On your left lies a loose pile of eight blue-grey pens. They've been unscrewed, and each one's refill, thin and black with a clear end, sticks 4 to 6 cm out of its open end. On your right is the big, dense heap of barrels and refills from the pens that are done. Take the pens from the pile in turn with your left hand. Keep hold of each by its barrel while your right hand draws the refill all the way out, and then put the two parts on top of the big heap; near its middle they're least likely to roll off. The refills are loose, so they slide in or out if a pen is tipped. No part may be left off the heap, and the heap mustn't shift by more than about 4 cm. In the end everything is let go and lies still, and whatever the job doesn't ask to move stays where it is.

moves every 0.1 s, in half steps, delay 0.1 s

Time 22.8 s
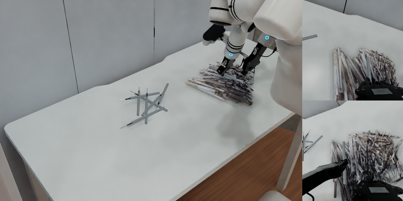C538 R595686530460591490571538559003e670578528 L574683529498589545569468565008e549583453

hold
hold
hold
hold
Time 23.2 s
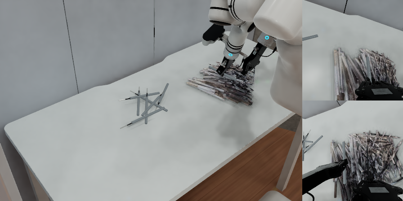C538 R595686530460591490571538559003e670578528 L573683529498589545569469565008e549583453

R500500500500500498514 L500500500500500502514
R500502500500500498508 L500502500500500502507
R502490502498498502505 L494494496
R508480505498500504500 L489486491
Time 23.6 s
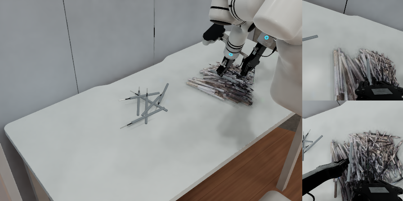C538 R595685530460591489571538560011e670578528 L574683529498589545569469565016e548582453

R509472511496504506516 L467482484500506504504
R507468509495502508516 L453480479502514506505
R503466512493504508511 L438482471501520508500
R503468512494504506500 L432484469501522508500
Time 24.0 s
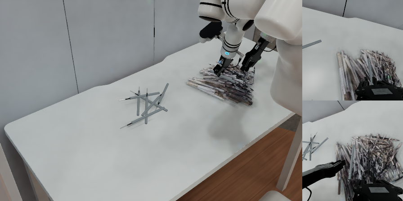C538 R595679531455588486568544559026e675576527 L568679524500589545577471557019e538579450

R497468516496504506500 L428486467501522508500
R495470516496504506500 L430488465503524508500e430494449
R491472515495504508500 L429490463503522508500e434500443
R491476513495504508500 L427496461501520508500
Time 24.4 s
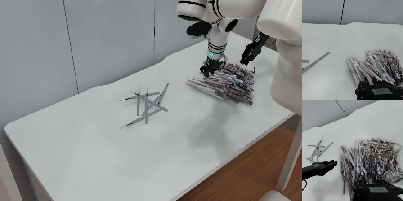C538 R593672533450585484566550557026e677575526 L555677516503588547588475540019e525575442

R491482511494504506500 L429496463501522508500
R493486510496502504500 L432496463501524508500
R496494506 L433496461501522508500e456494443
L432494463503522508500e458500437
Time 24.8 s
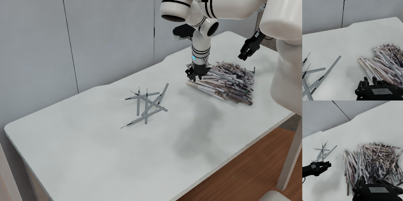C538 R592669535447583483565553555026e678576526 L543676509507588547596481521019e515572432

L431502455501520508500
L431502457501520508500
L435500461502522506500
L432500463502520506500e478512440
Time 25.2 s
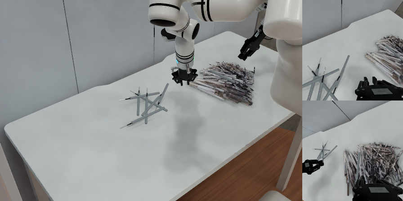C538 R592669535447583483565553555026e678576526 L531676500511588546599488500019e509571421

L431502461502518506500e481524434
L434512449498520506500
L433512451498520506500
L439510459500518506500
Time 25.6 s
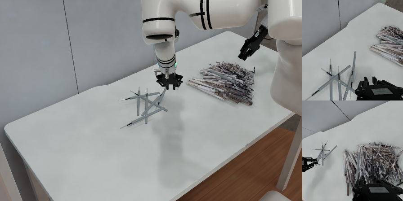C538 R592669535447583483565553554026e678576526 L517676494514588546598495481019e506574412

L462512469498508502500
L470510476500508502500
L469508480502514504500
L468514474498512502500
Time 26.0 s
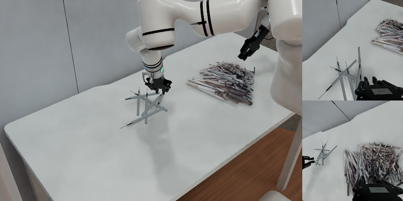C538 R592669535447583483565553554026e678576526 L509678488515588545596499471019e506577407

L483510483498506500500
L489510489500508502500
L489512491500512502500
L487512491500508502500
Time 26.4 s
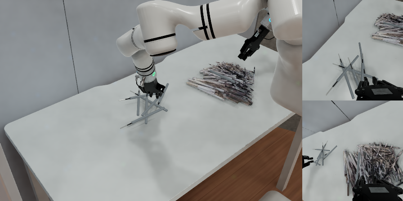C538 R592669535447583483565553554026e678576526 L504679485516589544593501463019e507579406

L494510494500508500500
L494508494500508500500
L494510496500508502500
L496512498500512504500
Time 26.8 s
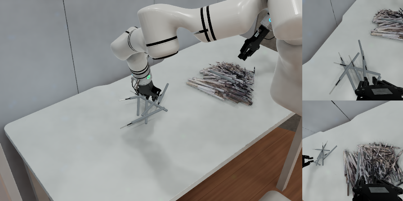C538 R592669535447583483565553554026e678576526 L502681484517589543590503457019e508581407

L498510500500510502500
L502504502
L504502502
L504500502
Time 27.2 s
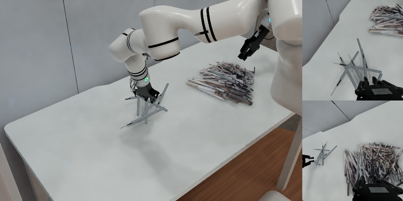C538 R592669535447583483565553554026e678576526 L501682484518589542588504454019e509582408

hold
hold
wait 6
L502506502
L504510506
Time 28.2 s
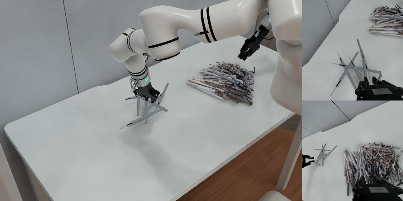C538 R592669535447583483565553554026e678576526 L502682484518589542589504454019e509583409

L504508506
L503508508
L501510508
L503510508
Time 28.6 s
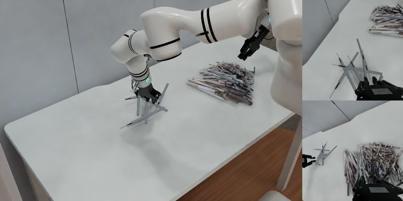C538 R592669535447583483565553554026e678576526 L503684486518589542589503454019e510584410

L503510508
L503510508
L503508508
L503508508
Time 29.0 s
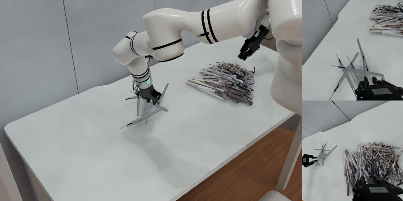C538 R592669535447583483565553554026e678576526 L504686487519589542588503454019e511585412

L501510508
L501508508
L503510508
L505512508
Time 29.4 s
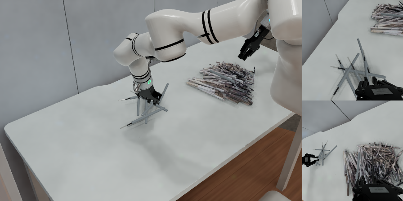C538 R592669535447583483565553554026e678576526 L504688488518589542588504454019e512587414

L506510506
L504508506
L504510506
L504510506502500498500
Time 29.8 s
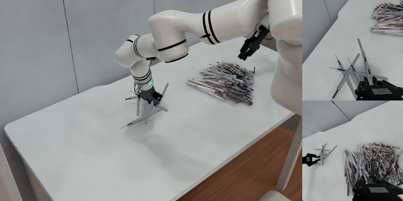C538 R592669535447583483565553554026e678576526 L504690489518589542589504454019e514588417

L504510506
L504512504
L506508504500500500481
L504502502500500500481
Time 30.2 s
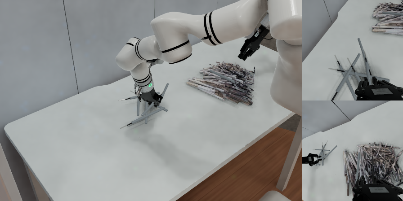C538 R592669535447583483565553554026e678576526 L505692491519588543589503454010e516590418

L498500500500500500491
L496502498500502500493
L498500500500500500493
L502500502500500500493
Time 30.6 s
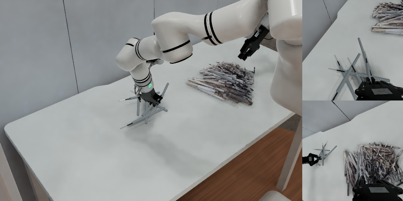C538 R592669535447583483565553554026e678576526 L506692491519588543589503454008e516590419

hold
L494502496
hold
hold
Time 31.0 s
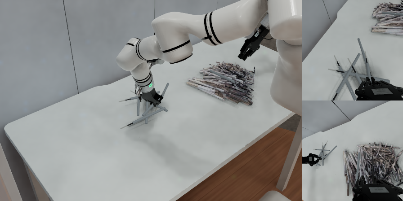C538 R592669535447583483565553554026e678576526 L505692491519588543588504453008e516590419

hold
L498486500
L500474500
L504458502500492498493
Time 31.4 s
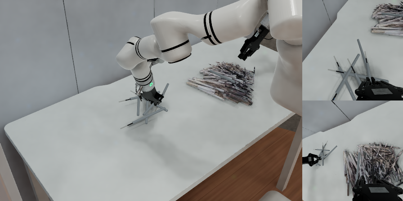C538 R592669535447583483565553554026e678576526 L506690491519588543588503453008e515589418

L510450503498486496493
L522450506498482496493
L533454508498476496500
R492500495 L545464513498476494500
